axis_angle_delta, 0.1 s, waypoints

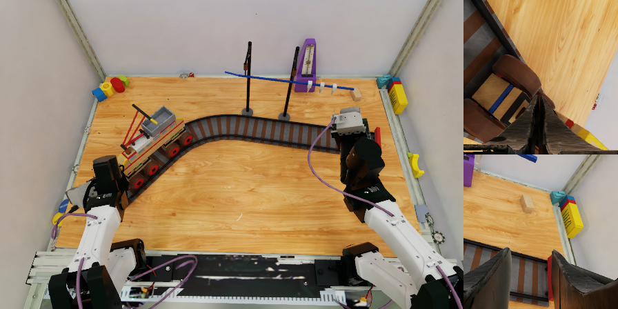R 340 -295 253, 99 -15 -1, -13 -89 43, 31. L 265 397 89, 57 52 -64, 59 28 76, 0. Camera -178 10 953, 51 3 -86, 2 -100 -2

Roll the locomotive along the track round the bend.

right position: 0.0 0.0 0.0; rotation: 0.02 -0.49 0.87 0.7; gripper: 3.0
left position: 4.1 -2.9 1.0; rotation: 0.47 -0.84 -0.28 5.0
